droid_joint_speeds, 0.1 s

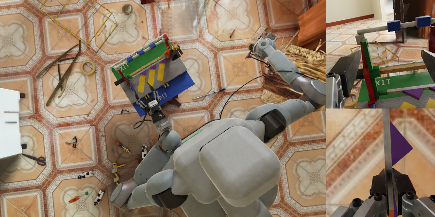R joints -86 30 30 79 125 -17 48, 279 -652 125, 14 -25 -96, -93 -36 -4, 8. L joints 60 -46 31 -136 -21 14 -65, 416 88 504, 100 -8 -5, -9 -99 -13, 70. Camera 223 91 1533, 4 -3 -100, -56 -83 0

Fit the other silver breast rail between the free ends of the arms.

[-0.58, -0.17, 0.57, 0.71, 0.00, -0.07, 0.15, 1.00, 0.00, 0.00, 0.00, 0.00, 0.00, 0.00, 0.00, 0.31]
